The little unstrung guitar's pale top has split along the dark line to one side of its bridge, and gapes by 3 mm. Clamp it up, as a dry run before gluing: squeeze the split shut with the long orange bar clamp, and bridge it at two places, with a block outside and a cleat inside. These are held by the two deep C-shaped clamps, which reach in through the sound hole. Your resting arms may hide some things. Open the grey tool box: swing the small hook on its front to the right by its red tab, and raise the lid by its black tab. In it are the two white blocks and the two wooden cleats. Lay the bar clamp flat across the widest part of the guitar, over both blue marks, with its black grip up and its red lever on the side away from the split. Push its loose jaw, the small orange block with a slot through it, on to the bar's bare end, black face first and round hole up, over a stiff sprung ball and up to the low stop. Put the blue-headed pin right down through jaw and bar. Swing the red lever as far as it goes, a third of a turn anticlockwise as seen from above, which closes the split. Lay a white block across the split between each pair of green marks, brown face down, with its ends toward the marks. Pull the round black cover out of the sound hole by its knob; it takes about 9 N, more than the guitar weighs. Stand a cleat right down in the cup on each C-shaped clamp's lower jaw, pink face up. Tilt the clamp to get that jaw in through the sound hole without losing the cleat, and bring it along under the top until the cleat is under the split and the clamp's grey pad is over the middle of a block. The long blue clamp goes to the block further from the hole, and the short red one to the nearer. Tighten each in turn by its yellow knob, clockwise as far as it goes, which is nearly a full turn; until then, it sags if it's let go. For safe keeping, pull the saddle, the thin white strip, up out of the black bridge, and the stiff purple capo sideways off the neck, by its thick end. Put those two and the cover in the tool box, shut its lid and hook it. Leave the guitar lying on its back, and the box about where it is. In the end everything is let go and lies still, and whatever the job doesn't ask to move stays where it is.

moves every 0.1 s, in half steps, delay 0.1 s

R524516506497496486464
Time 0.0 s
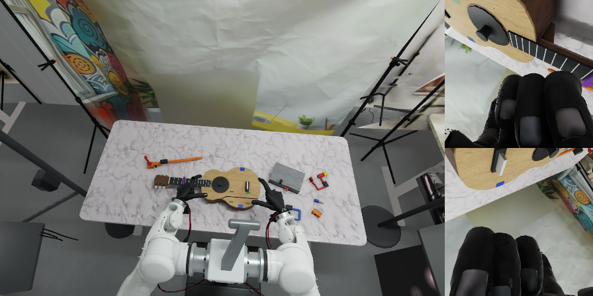C560 R547798354407518532469509405091e589779226 L473813363589543515473522594093e416782244

R549534515494490472464
R541526513496494478488
R539526513496494478500
R549536515494490470500
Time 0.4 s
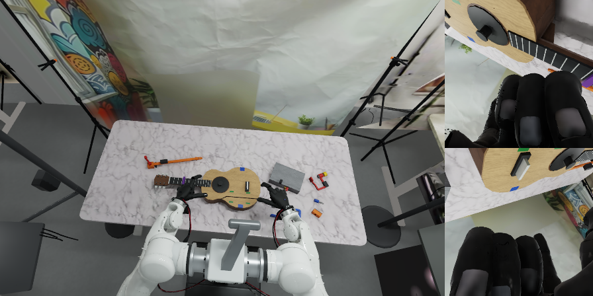C560 R554803356409532527475510404054e595778229 L473813363589543515473522594093e416782244

R541524513496494478500
R539524511496494478500
R549536513496492470500
R539524513497496480500
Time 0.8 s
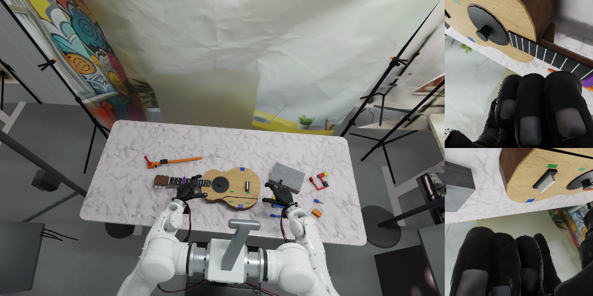C560 R562809358415549520483511402054e602776234 L473813363589543515473522594093e416782244

R539526511495494480500
R551536515494490470500
R539526511496494478500
R537526512497494480500
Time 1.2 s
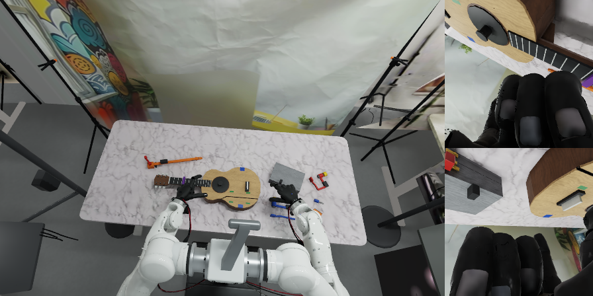C560 R572815361424564515489511401054e608774239 L473813363589543515473522594093e416782244

R547536513494490472500
R539526511495494480500
R537526512495494480500
R549538513494490470500
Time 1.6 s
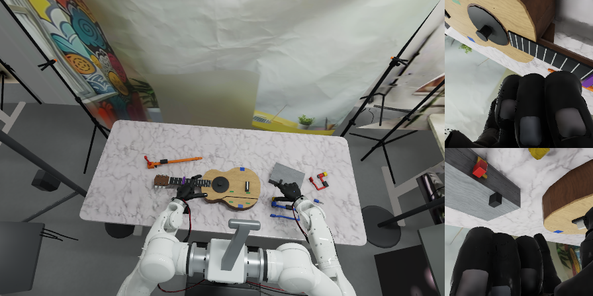C560 R579820363434575509496509400054e612772244 L473813363589543515473522594093e416782244

R537526512496494478500
R533524508495494482500
R537528510495494478500
R541526511496494478500
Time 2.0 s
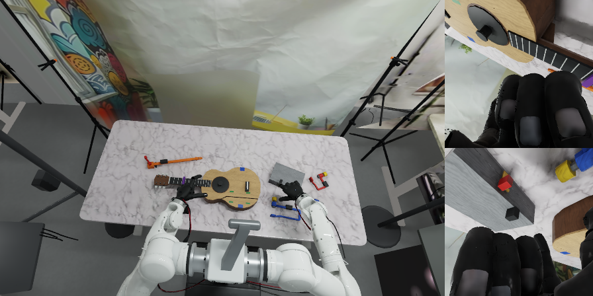C560 R587826365448585503503506400054e615770249 L473813363589543515473522594093e416782244

R520516505497496488500
R516512505497498490500
R519514507497496488500
R521514507497496490500
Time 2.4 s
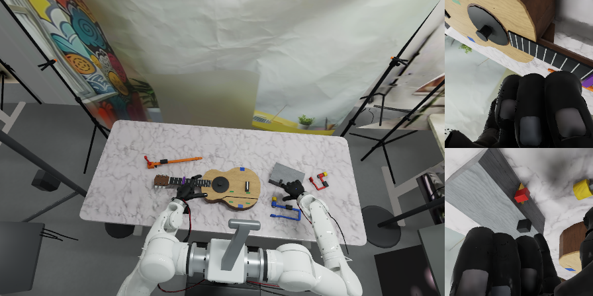C560 R592829367457590500506503400054e617770252 L473813363589543515473522594093e416782244

R518512505497498492500
R514510503499498492500
R512510503499498492500
R512510503498498494500
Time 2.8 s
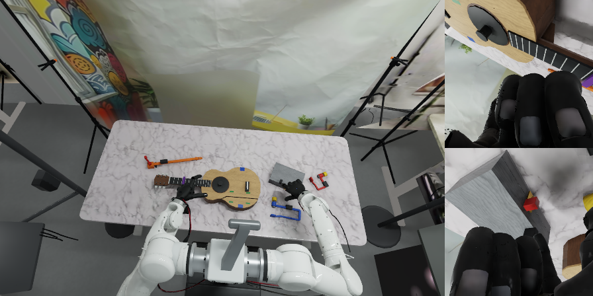C560 R595831368462593499508502400054e617769254 L473813363589543515473522594093e416782244

R514508503498498494500
R512506501500498494500
R506504500
hold
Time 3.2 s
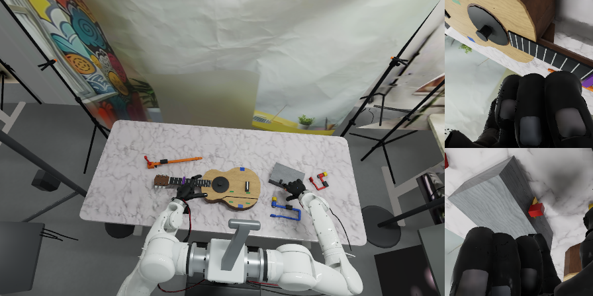C560 R597833368466594498510501400054e617769255 L473813363589543515473522594093e416782244

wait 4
R500520500
R498538500
R498546498
R502542498
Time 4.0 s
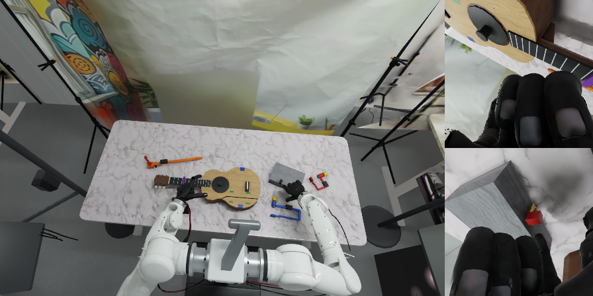C560 R597837368466594497510501401054e617770256 L473813363589543515473522594093e416782244

R512524495
R519510491
R523504490
R523506490
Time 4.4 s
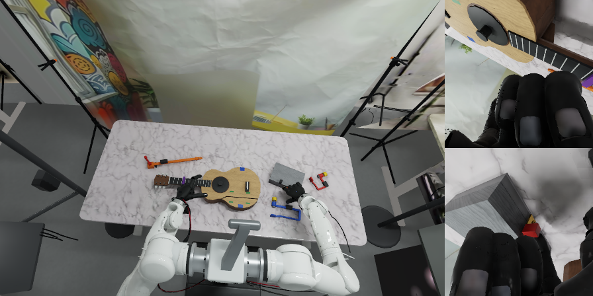C560 R599842367466594497510501401054e616771256 L473813363589543515473522594093e416782244

R521508491
R521510491
R509492491
R497470492
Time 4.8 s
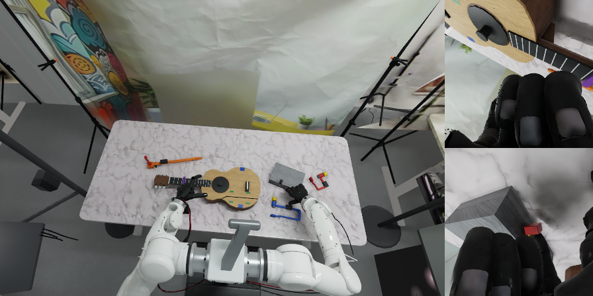C560 R602843366466594498510501401054e617770255 L473813363589543515473522594093e416782244

R489452493
R489444491
R494466494
R496488500
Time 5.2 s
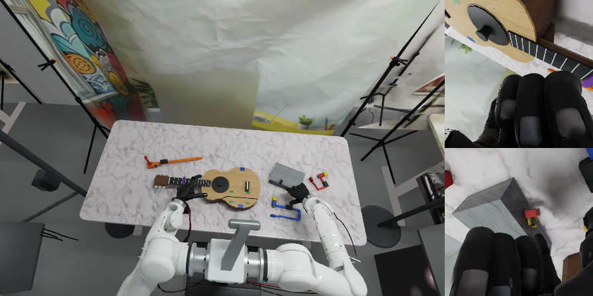C560 R602835363466594497510501401054e619766252 L473813363589543515473522594093e416782244

hold
hold
hold
R489498515510512499482
R480496531520520497482
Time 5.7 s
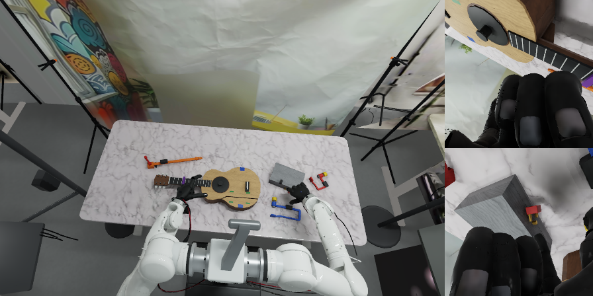C560 R602834364467594500508502400049e619767251 L473813363589543515473522594093e416782244

R472494534524522496493
R472494534526522496500
R470494534526522498500
R470494536526522498500
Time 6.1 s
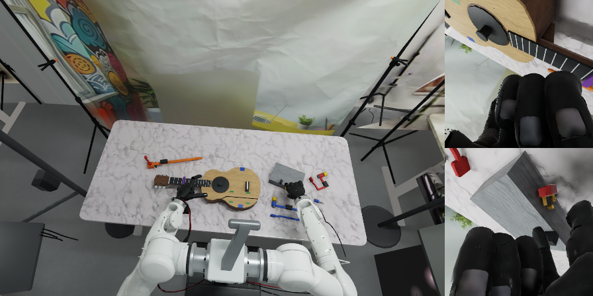C560 R598833371472594522492520402037e612774249 L473813363589543515473522594093e416782244

R471492540528522496500
R471494538526520496500
R474498536526522498500
R477498538526522496500
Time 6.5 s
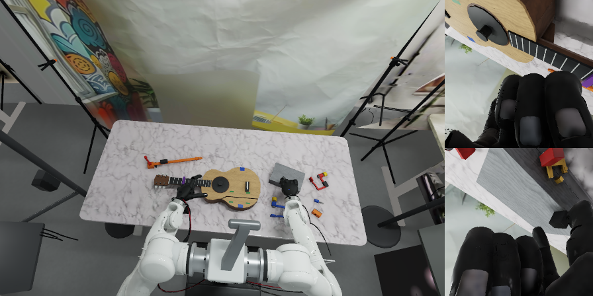C560 R592831379480588544477539411037e601783250 L473813363589543515473522594093e416782244

R476504534522520496500
R480506531520518499500
R489506517512510499500
R496516506
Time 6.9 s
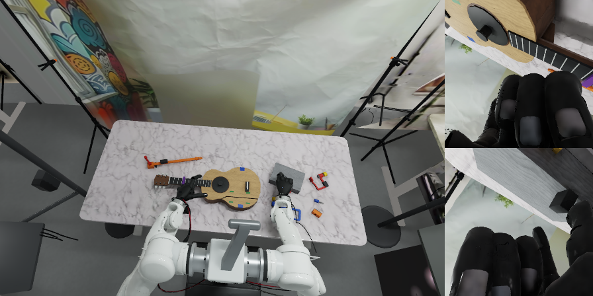C560 R588831386489580559466553422037e591790255 L473813363589543515473522594093e416782244

R502520502
R500522500
R500518500
R500512502
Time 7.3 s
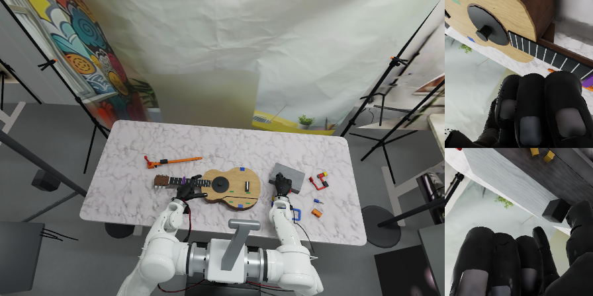C560 R588834386490579560466554423037e589791256 L473813363589543515473522594093e416782244

R500512502
R500514500
R500516500
R500510500
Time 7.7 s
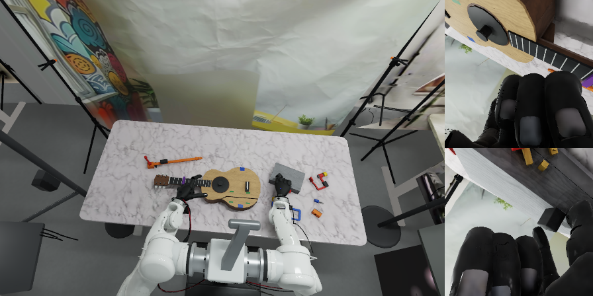C560 R588837386490579560466554423037e588792256 L473813363589543515473522594093e416782244

hold
hold
hold
hold
R500500500500502500482
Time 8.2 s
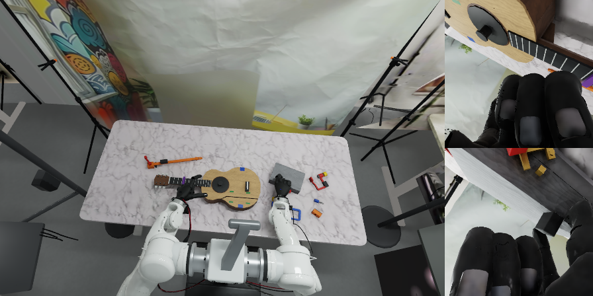C560 R588838386490579560466554423037e588792256 L473813363589543515473522594093e416782244

R500500500500502500482
R500500500500500500495
R500500500500500500495
R500500500500500500495
R500500500500500500505
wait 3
R502488506486500505500
R505474512473500512500
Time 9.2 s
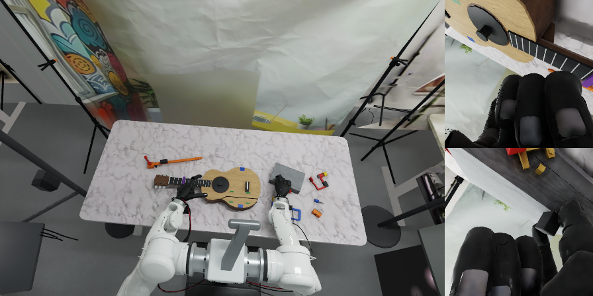C560 R588838386490579560465554423027e588792257 L473813363589543515473522594093e416782244

R505462518469500516500
R507456522471500514500
R510456523471500514500
R510456525471500514500
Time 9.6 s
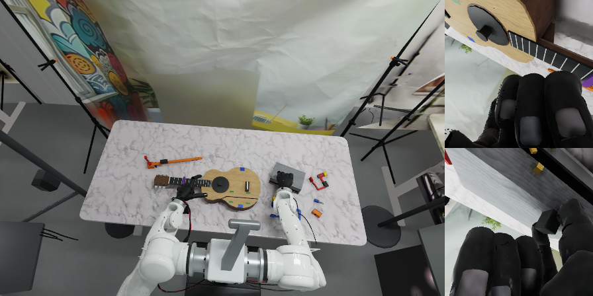C560 R589834388481590540461531413024e593790261 L473813363589543515473522594093e416782244

R512460527471500514500
R512462529471500514500
R514466531469500514500
R516468531469500514500
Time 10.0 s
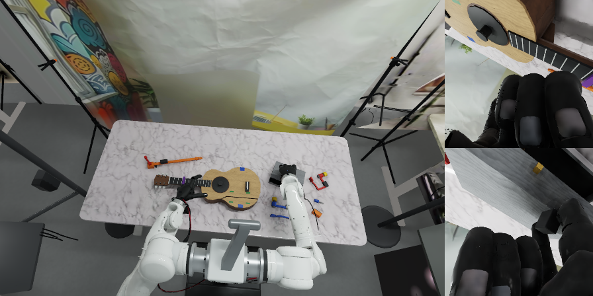C560 R590827393469594515460501409024e596787276 L473813363589543515473522594093e416782244

R516472533469502514500
R516476533469502514500
R516478533469502514500
R516482533469502514500
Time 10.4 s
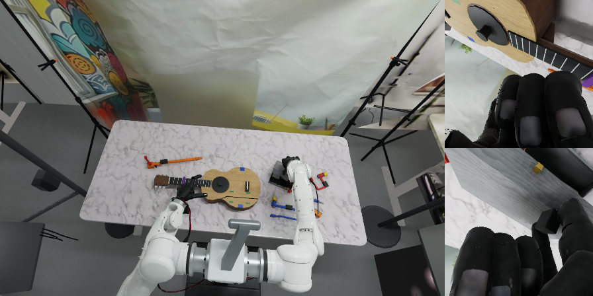C560 R593822399459591492461475412024e595781294 L473813363589543515473522594093e416782244

R516486531471500512500
R514490525475500512500
R511494519479502509500
R507498510486502505500
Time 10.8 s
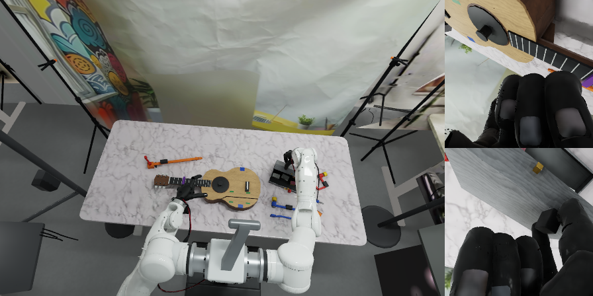C560 R595820404452585476464456418024e593771310 L473813363589543515473522594093e416782244

R505498508490502505500
R505498510488500505500
R505498512484500507500
R505498512484500507500
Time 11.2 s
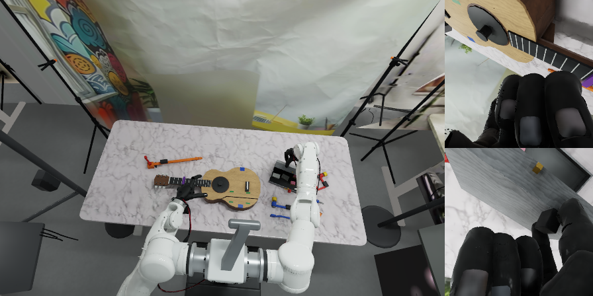C560 R596819407448579468465446423024e590762319 L473813363589543515473522594093e416782244

R507498512486500507500
R504500506492502503500
hold
hold
